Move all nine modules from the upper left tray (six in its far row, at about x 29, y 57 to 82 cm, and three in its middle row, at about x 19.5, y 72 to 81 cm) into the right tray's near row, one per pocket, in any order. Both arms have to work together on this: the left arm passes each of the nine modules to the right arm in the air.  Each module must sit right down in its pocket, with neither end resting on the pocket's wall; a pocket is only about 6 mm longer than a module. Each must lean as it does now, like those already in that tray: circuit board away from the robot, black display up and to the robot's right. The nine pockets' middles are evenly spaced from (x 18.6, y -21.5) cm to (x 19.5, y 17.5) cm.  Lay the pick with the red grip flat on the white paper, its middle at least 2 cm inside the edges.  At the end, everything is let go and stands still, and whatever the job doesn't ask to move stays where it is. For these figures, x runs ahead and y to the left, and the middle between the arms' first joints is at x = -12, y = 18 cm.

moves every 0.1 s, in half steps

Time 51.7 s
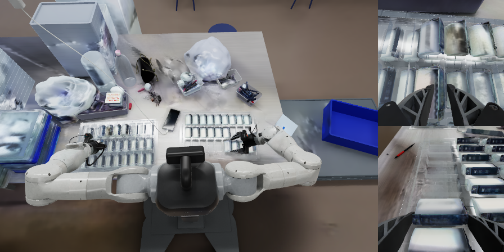C563 R561800369423564502502500600072e613707307 L363789369505584554600492504019e377674287

R496510499 L500508498
R498506498500498500514 L501508496500498500481
R500504500500498500508 L503508493500500498481
R500504500500498498506 L505508491498500498493
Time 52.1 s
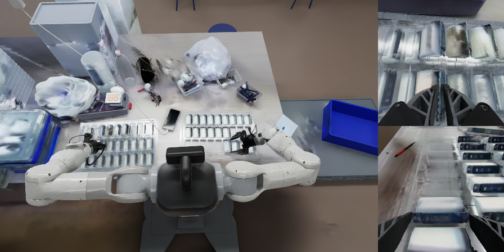C563 R561801369423564501502500600078e613708308 L363789370504584555600492505006e376674287

L503508491496500499494
R496498501 L505508491496500499494
L505508491498500498494
R500498502 L503506495
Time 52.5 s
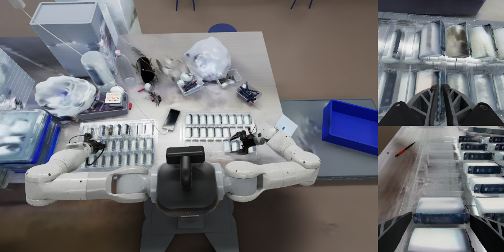C563 R560801369423564501501500600078e613708308 L363789370505584555600492505006e376674287

R502496502 L502502500
R508488501 L503500504
R514482500 L501496508
R516478502 L501492508
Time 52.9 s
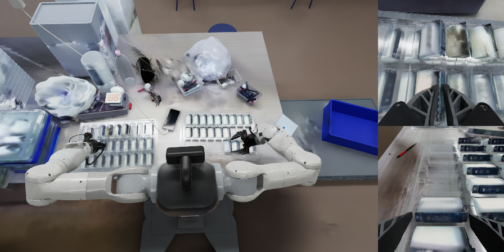C563 R562799369423564500501500600078e614706307 L363789370505585553599491505006e376675287

R514476502 L503486506
R508470501 L503482506
R506466501 L499480504
R498466502 L497482505
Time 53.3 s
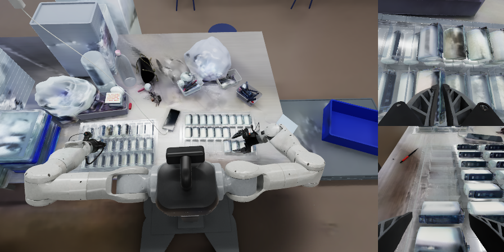C563 R562793368423564500501500600078e615703305 L364787370505585553599491505006e377673286

R492470503 L497484505
R466472501500504500500 L499474504
R444474502500508500500 L499464504
R415470501502510502500 L503452506
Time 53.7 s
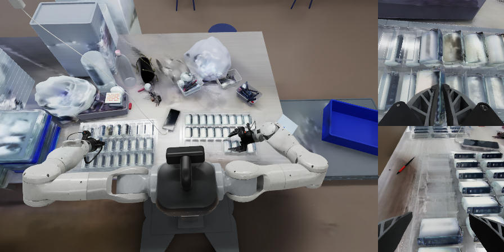C563 R553788369424565504506500600078e615701303 L364782370505585553599491505006e378670285

R399464501502510502500 L511448506
R391462498500510502500 L542458508500506502495
R391462500500510500500 L572472507500508502495
R389462499500508502500 L606482506502512500495
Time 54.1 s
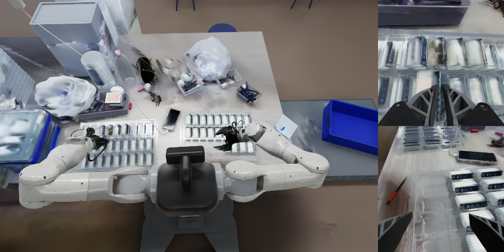C563 R532782370425565511515500599078e615701304 L375776371507585553600491501006e380664284

R385460501503508504500 L625486507502514500495
R385462499500508502500 L633488508502516500495
R382460498500508502500e484554529 L635488508502516500495
R381458500503508504500e475568536 L637490508500514498495
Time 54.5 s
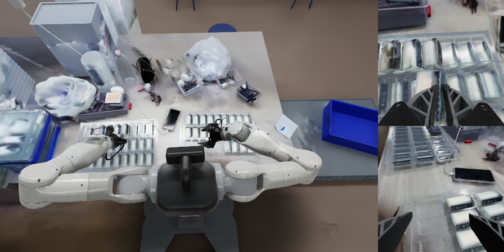C563 R510774372427565519523498597078e612708310 L401775371511585552599492491006e380665284

R378470484497508505500 L639490507500516498495
R377468488497508505500 L639490509502516498495e482548525
R376458496501508506500 L639490507502516498495e478574530
R390462496501506504500 L638492503502516498495
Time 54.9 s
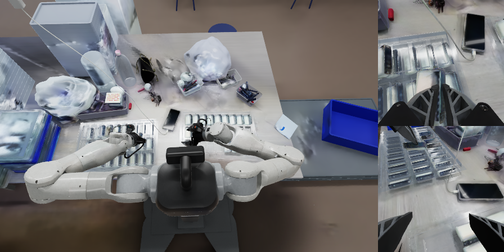C563 R488769372429566524532500595078e604723320 L428774372516585550598493481006e377680289

R404468494501504504500 L641490507501516496495
R429484499 L639488507501516496495
R449498500 L639486511503514495495
R471512506 L621486510503512495495e562672549
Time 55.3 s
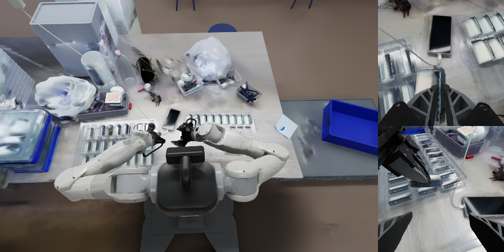C563 R476767372428565525533500594078e595731326 L455773373521585548595493471006e379717295

R477514506 L604486508503510493495
R484510504 L562492507502506498495
R490504501 L531496503
Re503488510 L509498505e498492516
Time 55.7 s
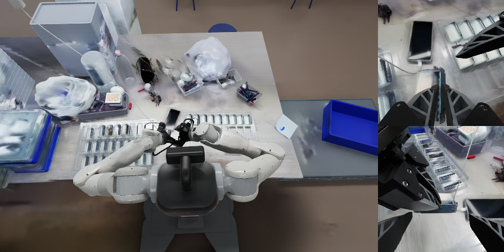C563 R473769372428564525533501594078e592733328 L467772373525585547594491467006e387731302

Re505486509 L503498504e493486509
R505498505 L495498505
R505500503 L494498503
L494500503
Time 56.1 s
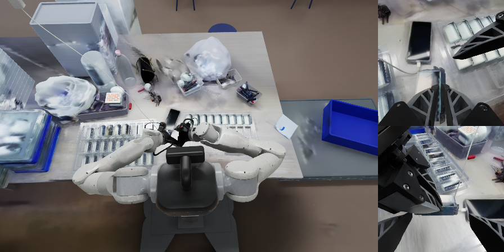C563 R473769372428564525533500594078e592732329 L467772374525585547594491467006e387729303

L496498503
L496498503
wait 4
R496502501
R494504499
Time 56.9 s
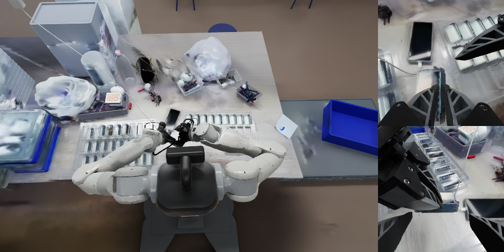C563 R473769372428565525533500594078e592732329 L466771374524584548594492467006e386729303

R488508498496498503500
R481512497495498505500 Le491482507
R484510498494498503500e492494515 Le489480508
R487508496e494490517
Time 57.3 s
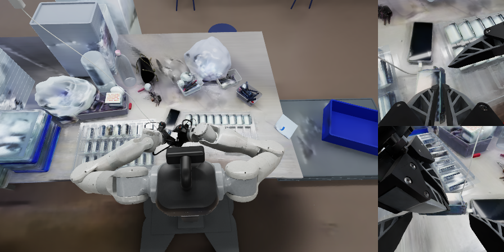C563 R470771371426564521532505595078e591732331 L466771374524584548594492467006e385727304

R491502507
R491504505
R488506504
R486508504
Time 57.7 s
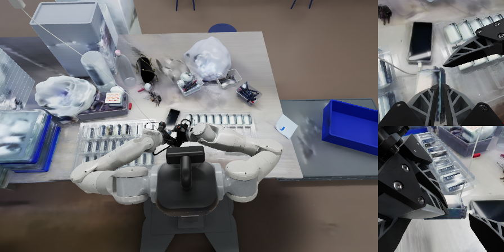C563 R469773372426564522532504595078e590732332 L466771374524584548594492467006e385727304

R488506504 Le491482507
R490506503e494494513 Le491482507
R492504503e496490513
R497500505
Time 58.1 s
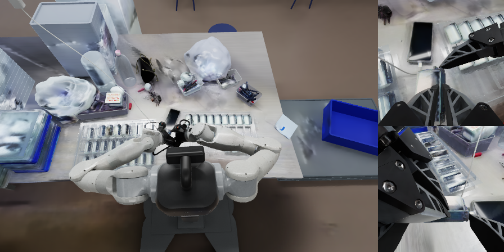C563 R467774372426564522532504595078e589731334 L466771374524584548594492467006e384725305

R496498503500500500460
R498500500500500500460
R498500500500500500460
R498500500500500500460
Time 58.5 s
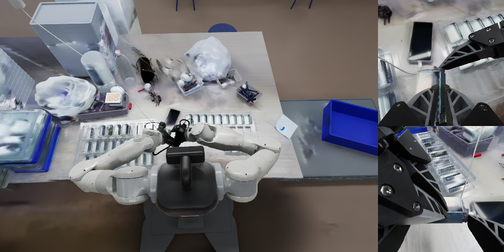C563 R467774373426564522532504595072e589731334 L466772374524585548594492467006e384725305

R498500500500500500460
L502500500500500498514
L502500500500502498506
hold
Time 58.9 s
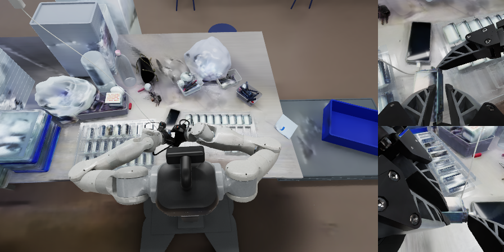C563 R467774373426564522532505595072e588731334 L467771374525584547594491467013e384724305

hold
hold
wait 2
L498494500
L496488503
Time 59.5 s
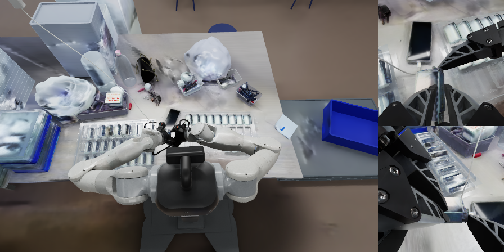C563 R467774373426564522532505595072e589731334 L466771374525585547594491467011e383723305

R506500499 L487478506
R512502500 L477472508500498502500
R542508498502494500490e538470484 L449484512502494502508
R570514495502492500490e556456471 L423498516502492500508
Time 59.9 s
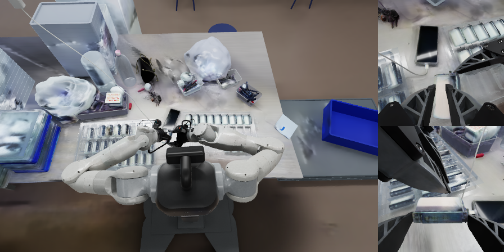C563 R471774371425563519528505596072e593728332 L459767376524584548594491468016e380716301

R608520504501492496490 L389512517500488500500
R626524501501490496490 L372516521500484502500
R636528506503492495490 L360520521499484504500
R638530503501492496490 L362520521498484502500
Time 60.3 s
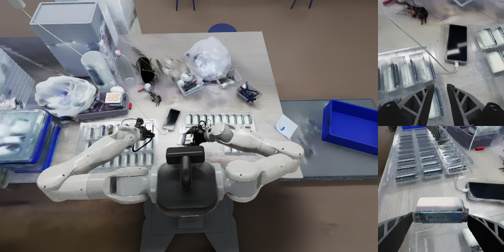C563 R493778370423562513519503598072e606716321 L434770380521584551597490478019e374693291

R638530503501492496490e546452430 L358518522499484504500
R638530503501492496490e535458436 L359520519499484504500
R635534494499492496490 L359518519498484502500
R635532494501492494490 L361518519498484500500
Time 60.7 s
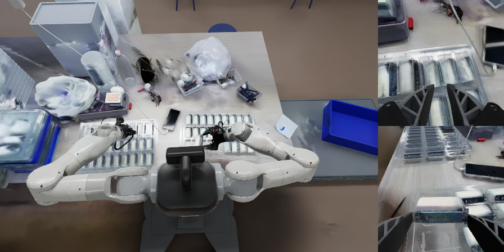C563 R519783370422563507510501600072e613708310 L406773385515584552599491488019e375681287

R633534496501492496490 L362518521500484502500
R631540496499490496490 L362520521500484502500e499496508
R613542497499492496490 L364524521500484500500e498512514
R593538498499494496490 L364528521498484502500
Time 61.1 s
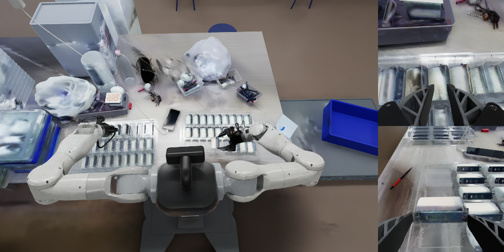C563 R542790369423564502502500600072e614704306 L378777389508584553600491498019e375682288

R556526496 L387532517498486500500
R528514498 L407530516502488500500
R508506497 L443520511502492500500
R503504495 L472512504
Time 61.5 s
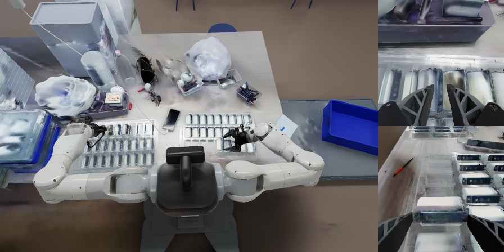C563 R548792369424565501502500600072e614704306 L362782392504584554600492505019e374690290

L492504503
hold
L504500501
L504500501
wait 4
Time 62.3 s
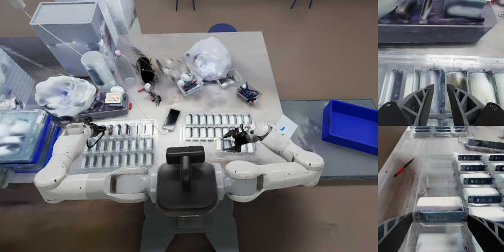C563 R548793369423564501501500600072e614704306 L361783392504584554600492505019e374691290

R502502500 L500504500
L500508500
R502512502 L500516500
R502520502 L502524498
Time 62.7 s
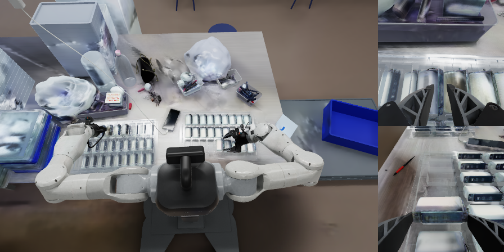C563 R549794369424565501501500600072e614705307 L362785392505584554599491505019e374692290

R500528500 L501528496
R498532500 L499526494
R496530501 L497520496
R494526501 L496518499
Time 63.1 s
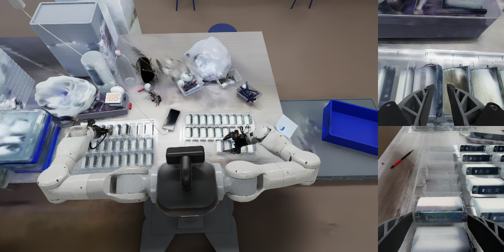C563 R549800369424565501501500600072e613708308 L363789392505584554599491505019e374695291

R494516501 L496512499
R494508501 L497508496
R496506501500500500514 L499508494498500500481
R496506501500500500508 L499508494498500500481
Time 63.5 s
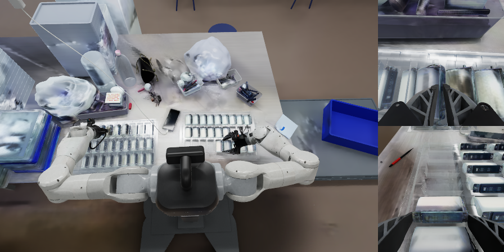C563 R548801369424564501501500600075e613709309 L362789392504584554600492505007e374696291

R496506501500500500506 L503508495498500498493
L503508495498500498494
L503508495498500498494
L503508495498500498494
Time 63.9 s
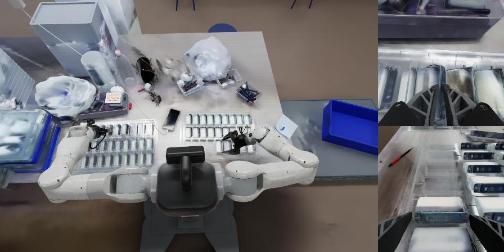C563 R548801369423564501501500600078e613709309 L362789392504584554599491505006e374696291

R502498500 L504504499
R504496499 L503502504
R508488501 L503498508
R514480500 L502496512
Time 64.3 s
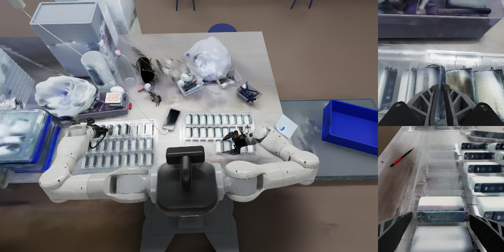C563 R549800368424564500501501600078e613708308 L362789393504585553599491506006e374697291

R515476504 L501492508
R513476504 L503486504
R507470503 L502482502
R505464503 L498482502
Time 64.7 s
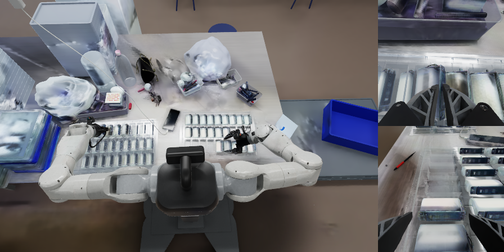C563 R551795368423564500501501600078e614705307 L363787394505585553599490505006e374697291

R499464504 L494484501
R495468505 L494484503
R470470503502504502500 L494476503
R450472504502508502500 L494466503
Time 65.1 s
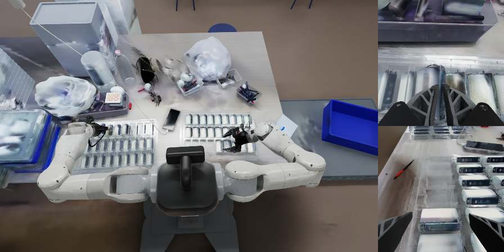C563 R546790369423564503504500600078e615703305 L363784393506585553599490505006e374694291

R425468501500508500500 L500452502
R411462503500510500500 L508448499500502502495
R404458504502510502500 L539460492501506504495
R403460502502508502500 L569474488503508504495
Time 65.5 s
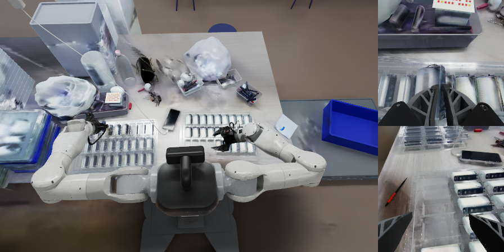C563 R529784370425565509513501599078e614703306 L369776393506584554600491503006e375686289

R399458501503508504500 L604488478500512500495
R399458501503508504500 L621494474498514500495
R399458499500508502500e487542522 L632492474500516502495
R397458501500510502500e480552527 L632492474500516502495e505478503
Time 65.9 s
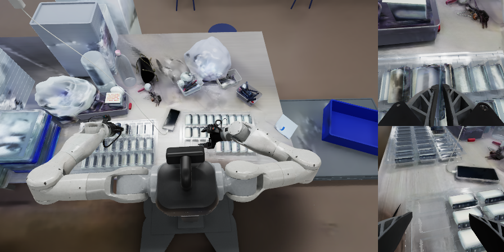C563 R511776372426566517521499598078e612709310 L394774388511584553599491494006e375681288

R393466488499508504500 L634492474500516500495e501494506
R393464490499508504500 L634494474500516500495
R394456498501508506500 L636494475500516498495
R393456498503508506500 L638492475500516498495
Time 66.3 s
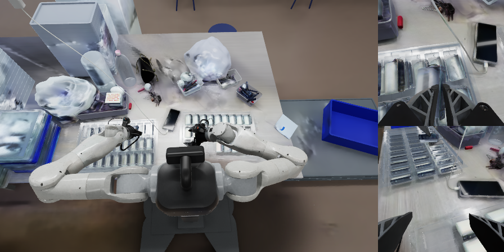C563 R492770371428566523530500595078e606720318 L421774382516585550598492483006e375687290

R405462498503506504500e442570545 L638490477502514500495
R414466495501502504500e441562539 L640490477502514498494
R437486497 L640490477501516496495
R454498501499500504500 L636488479504516497495
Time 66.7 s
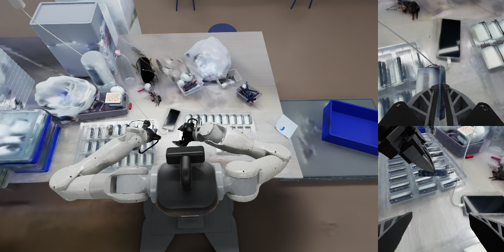C563 R478766372428565525533500594078e596730326 L449773377520585548596492473006e378712295

R471510506 L619490482502512498495e553626543
R474512504 L603492484501512496495e551594545
R484510504e493492517 L562494493502508498495
R490504503e500484516 L528496496
